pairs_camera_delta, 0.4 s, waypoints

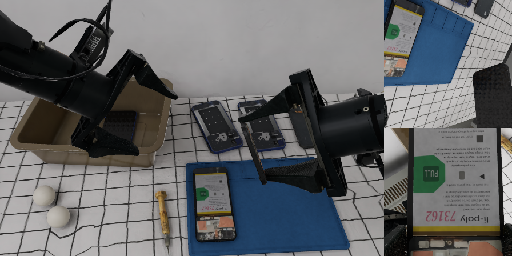R 86 21 399, -79 22 58, 35 93 14, 69. L -61 -11 459, 71 35 62, 59 -77 -25, 93. Camera 554, -2 -69 -72

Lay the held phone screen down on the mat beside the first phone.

R: position x=+25 y=+47 z=+74 rotation rx=+13.7 ry=+13.4 rz=-32.0 grip=-41 | L: position x=-92 y=-34 z=+99 rotation rx=+16.7 ry=-16.1 rz=+31.9 grip=+1
